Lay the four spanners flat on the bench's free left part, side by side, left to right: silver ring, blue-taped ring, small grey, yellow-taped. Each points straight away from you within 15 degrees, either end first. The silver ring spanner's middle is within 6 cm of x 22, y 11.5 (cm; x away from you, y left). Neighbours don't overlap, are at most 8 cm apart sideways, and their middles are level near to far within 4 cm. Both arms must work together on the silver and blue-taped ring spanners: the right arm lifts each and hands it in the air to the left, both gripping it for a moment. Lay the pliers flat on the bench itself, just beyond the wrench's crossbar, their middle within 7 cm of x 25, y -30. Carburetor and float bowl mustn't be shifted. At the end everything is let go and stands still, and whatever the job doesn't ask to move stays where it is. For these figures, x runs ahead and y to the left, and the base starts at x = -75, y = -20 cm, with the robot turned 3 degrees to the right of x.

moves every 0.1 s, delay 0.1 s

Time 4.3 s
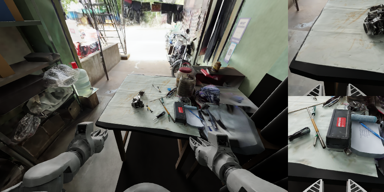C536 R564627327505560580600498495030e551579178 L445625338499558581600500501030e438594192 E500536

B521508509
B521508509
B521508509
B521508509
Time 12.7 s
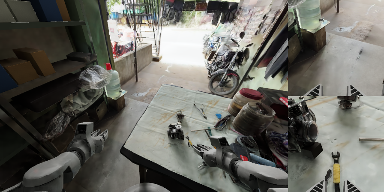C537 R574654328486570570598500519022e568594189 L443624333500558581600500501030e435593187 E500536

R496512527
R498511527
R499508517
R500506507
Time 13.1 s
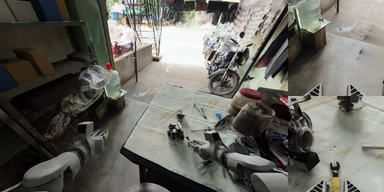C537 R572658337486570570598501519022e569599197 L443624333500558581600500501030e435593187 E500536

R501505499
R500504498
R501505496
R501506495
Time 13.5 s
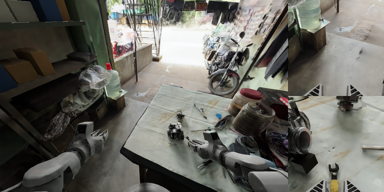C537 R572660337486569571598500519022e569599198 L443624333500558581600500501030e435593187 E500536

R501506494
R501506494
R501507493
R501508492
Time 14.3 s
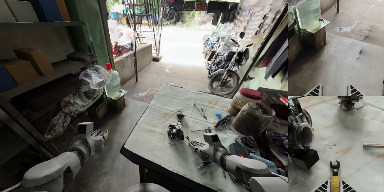C537 R572660336486568572598500520010e568598195 L443624333500558581600500501030e435593188 E500536

R503507493498501499491
R503507493
R503507493
R502507494
R502507494
R503507494
R503507494
R502507494
R504492493501501499491
R506478492504502500491
R508455493509503501491
R505440494512503502491
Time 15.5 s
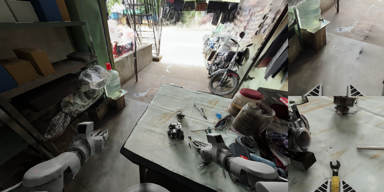C537 R575654334488565575598499517010e566596191 L443624333500558581600500501030e435593188 E500536

R499435502514504502491
R494436511515505502491
R483456532510510501491
R470477548503513501491
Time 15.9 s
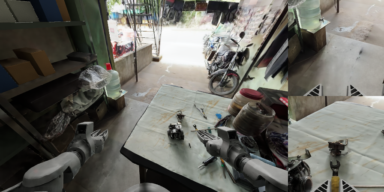C537 R574630338492550586599498510006e558593187 L443624333500558581600500501030e435593188 E500536

R467487559501513500500
R468489564502513500500
R467493564502513500500
R500500500500500500500
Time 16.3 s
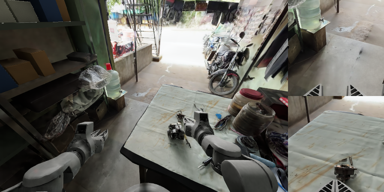C537 R560627359507549587600499492000e546601205 L443624333500558581600500501030e435593188 E500536

R500500500500500500500
R498503503499502498500
R490499510
R502499501
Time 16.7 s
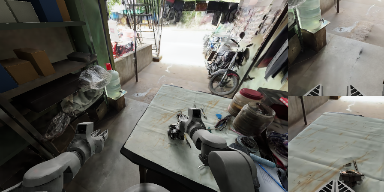C537 R558627363508549587600499491000e543602210 L443624333500558581600500501030e435593188 E500536

R503500500
R503500500
R503500500
hold
hold
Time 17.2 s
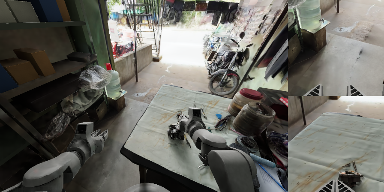C537 R558627363508549587600499491000e543602210 L443624333500558581600500501030e435593188 E500536

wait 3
R503499488499499500514
R507499476498497500507
R512505458496493500510
R514509446494490500500
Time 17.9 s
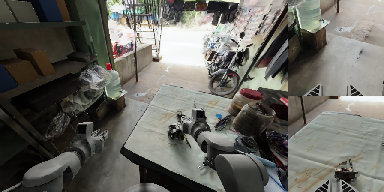C537 R561626357507550586600498493008e546601206 L443624333500558581600500501030e435593188 E500536

R512518448493490500510
R508526455492491500507
R504532468491494500500
R502535477490497500500
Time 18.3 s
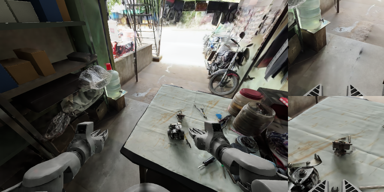C537 R567633339498558582600498504016e555597193 L443624333500558581600500501030e435593188 E500536

R500540486490499500500
R500540493492500500500
R498533498494500500500
R499526500495500500500
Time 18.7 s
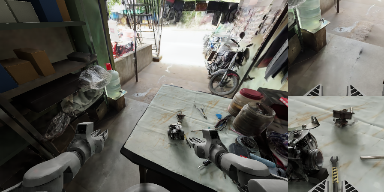C537 R568648334497567574600498506016e557597193 L443624333500558581600500501030e435593188 E500536

R498514500
R498505500
R498501500
R498501500
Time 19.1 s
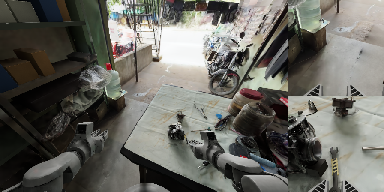C537 R568652334497570572600498506016e557598195 L443624333500558581600500501030e435593188 E500536

R498501500
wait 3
R500506510500498500500
R500511519500497500500
R498510524500496501500
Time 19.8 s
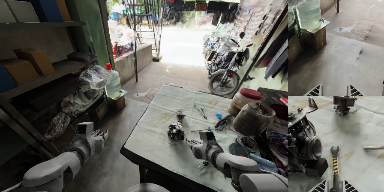C537 R568655336497570571600498507016e558599197 L443624333500558581600500501030e435593188 E500536

R498508525501496501500
R500506516
R500504508
R499503503
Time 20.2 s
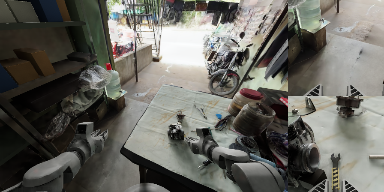C537 R568659342494570571599498511016e561602204 L443624333500558581600500501030e435593188 E500536

R498502502
R498500501
R498499501
R498499501
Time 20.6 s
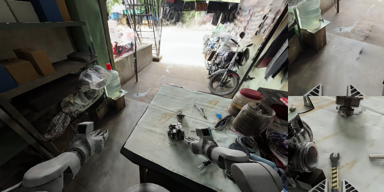C537 R568659343494570571599498511016e561602204 L443624333500558581600500501030e435593188 E500536

R498499501
R498499501
R498499501
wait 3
R500501499
R500502499
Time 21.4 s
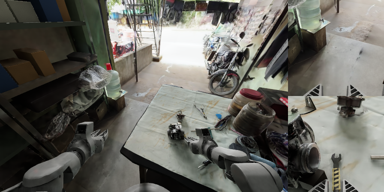C537 R567659343493570571599498511016e561602204 L443624333500558581600500501030e435593188 E500536

R500503498499501501500
R501503497
R500500500500500500500
R500500500
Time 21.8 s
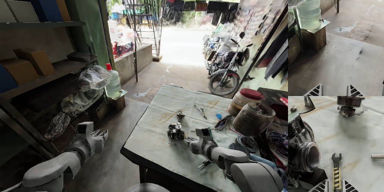C537 R567659343493570571599499511016e561602204 L443624333500558581600500501030e435593188 E500536

hold
R500503497
R500504497
R500504496
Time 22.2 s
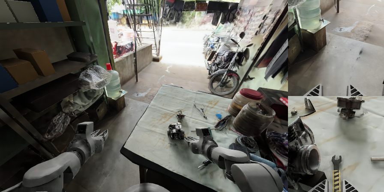C537 R567659344493569572599499511016e561602203 L443624333500558581600500501030e435593188 E500536

R500505496
R501505496
R501504496499500500484
R500504497499500500484
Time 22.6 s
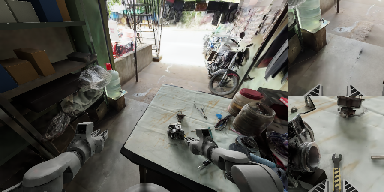C537 R567660343493569572599499511010e561602203 L443624333500558581600500501030e435593188 E500536

R501503497
R501503497
R501503497
R501503497
R501503497
R501503497
R501503498
R501503498
R501503497
R501503497
R501503498
R501503498
R501499500
R500495501
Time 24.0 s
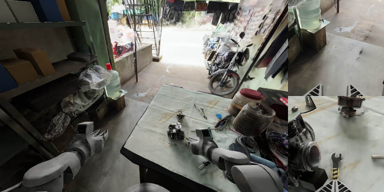C537 R567660343493569572599499511000e561602203 L443624333500558581600500501030e435593188 E500536

R500494501499501500523
R501492502500501500523
R501494502500500500518
R502495502
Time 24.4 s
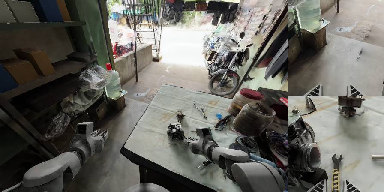C537 R567658342493570571599500511021e561602204 L443624333500558581600500501030e435593188 E500536

R501497502
R500497502
R500498502
R500498502
R500498501
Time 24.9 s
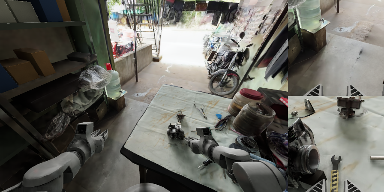C537 R567658343493570571599499511023e561603204 L443624333500558581600500501030e435593188 E500536

hold
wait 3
R501503500
R501505499
R500506499
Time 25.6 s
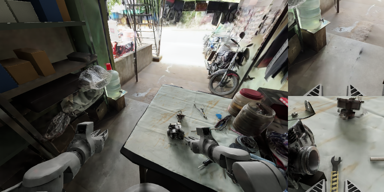C537 R567658343493570571599499511023e562603204 L443624333500558581600500501030e435593188 E500536

R500507498
R500507498
R500507498
R499506497
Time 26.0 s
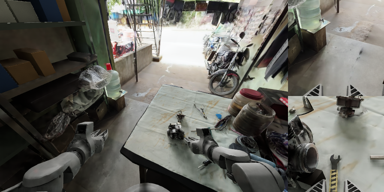C537 R567659343493570571599499511023e561602204 L443624333500558581600500501030e435593188 E500536

R499506496
R499507494
R500507494
R500506494
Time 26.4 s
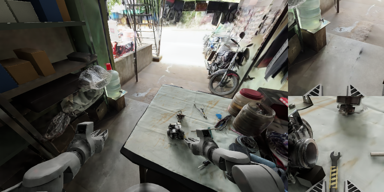C537 R567660342493570571599499511023e561602202 L443624333500558581600500501030e435593188 E500536

R500506495
R500506494500501500477
R500505493499501499477
R499505494499500500493
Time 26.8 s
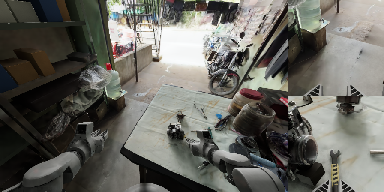C537 R568661341493569572599499510007e561601201 L443624333500558581600500501030e435593188 E500536

R499505495499500500494
R500505496499500500494
R500505496
R500505497
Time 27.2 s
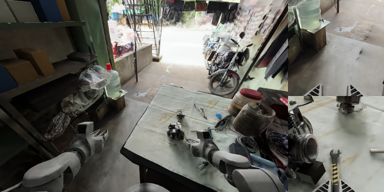C537 R568661341493569572599499510007e561601200 L443624333500558581600500501030e435593188 E500536

R500504497
R500504497
R500505497
R500505497
R500504497
R500501498
R501497499
R502494500
R503491502
R505488503
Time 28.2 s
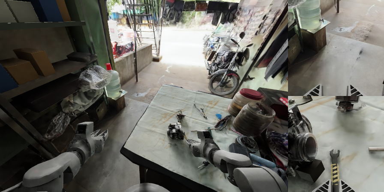C537 R568660340493570571599499510007e561601201 L443624333500558581600500501030e435593188 E500536

R508487503
R505491503
R501495503
R499498502
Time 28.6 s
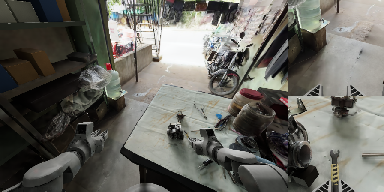C537 R570657340493570571599499510007e562602202 L443624333500558581600500501030e435593188 E500536

R499498502
R499498502
R499498502
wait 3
R502487500502500500494
R504474499504501500494
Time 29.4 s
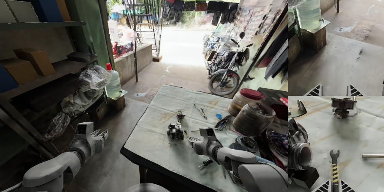C537 R570655341493569572599499510007e562602202 L443624333500558581600500501030e435593188 E500536

R505458498508503500494
R504448499510503501494
R495447514509507501494
R485453528508510500494
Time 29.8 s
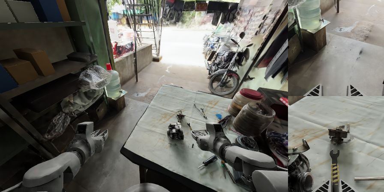C537 R571638342496561579600499506007e558601200 L443624333500558581600500501030e435593188 E500536

R474468544505512500494
R471482552502514500494
R466491556501513500494
R465494556501512500494
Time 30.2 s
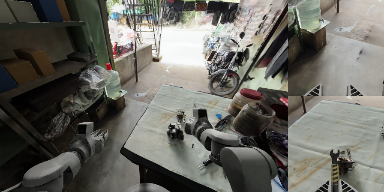C537 R560628359509557582599498490007e543603216 L443624333500558581600500501030e435593188 E500536

R464497556501512501494
R462497556501512501494
R461504554501513501494
R461511552501514500494e476481545
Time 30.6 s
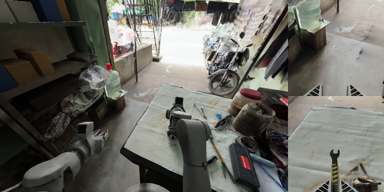C537 R547628379523557579596499473007e524598235 L443624333500558581600500501030e435593188 E500536

R468519541498510501494e494491543
R478523531496506501494
R490528522495503502494
R490533516494501503494
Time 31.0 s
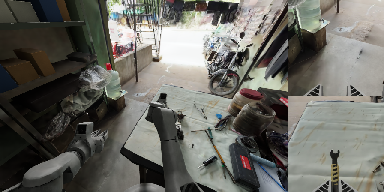C537 R535637394531560573592499462007e519593250 L443624333500558581600500501030e435593188 E500536

R496536509493501502494
R498537505494500502494
R500532502495500502494e512504513
R501528501496500501494e513505511
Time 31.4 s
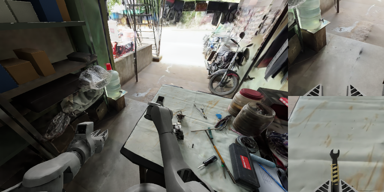C537 R532652397528568568592500462007e520591257 L443624333500558581600500501030e435593188 E500536

R505517499
R500511497
R498507496
R498508495
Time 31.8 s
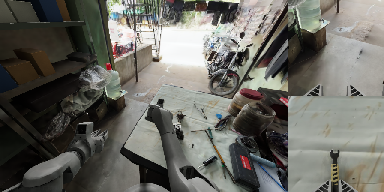C537 R533658397528569566592499461007e523593259 L443624333500558581600500501030e435593188 E500536

R499506497e507505499
R498506497e508505500
R503504498
hold
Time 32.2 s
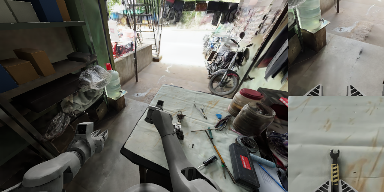C537 R532660396528570566592499461007e524594259 L443624333500558581600500501030e435593188 E500536

hold
hold
hold
hold
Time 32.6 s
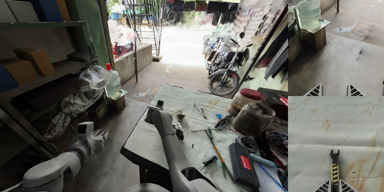C537 R533660396529569566592499461007e525594258 L443624333500558581600500501030e435593188 E500536

hold
R500500499500500500514
R499500499500500500512
R499491498501499500511
R499483497502499500500
R501466494504496498500
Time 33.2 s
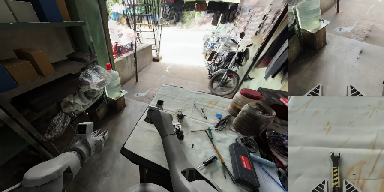C537 R532657396528569567592499462018e525595257 L443624333500558581600500501030e435593188 E500536

R503452491506494497500
R531464493504491498500
R555482495502488499500
R572494497500488498500
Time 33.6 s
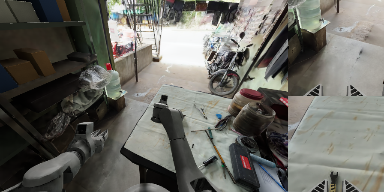C537 R538642394521564574596501472018e532599253 L443624333500558581600500501030e435593188 E500536

R572499498500488498500
R573501499500488498505
R574501498500488498505
R574500498499488498500
